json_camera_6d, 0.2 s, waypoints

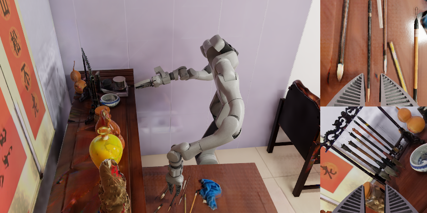R -161 -142 1978, -96 28 3, 11 27 95, 37. L 89 529 1723, 1 83 56, 92 21 -33, 28. Camera 1486, 0 -83 -56
{"right": {"position": [-0.161, -0.142, 1.978], "rotation": [-0.259, -0.920, 0.295, 0.113, 0.275, 0.955], "gripper": 0.037}, "left": {"position": [0.089, 0.529, 1.723], "rotation": [0.393, -0.517, 0.760, 0.919, 0.208, -0.334], "gripper": 0.028}}

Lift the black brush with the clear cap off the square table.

{"right": {"position": [-0.161, -0.142, 1.978], "rotation": [-0.260, -0.920, 0.294, 0.114, 0.273, 0.955], "gripper": 0.037}, "left": {"position": [0.082, 0.548, 1.737], "rotation": [0.390, -0.521, 0.759, 0.921, 0.217, -0.325], "gripper": 0.027}}
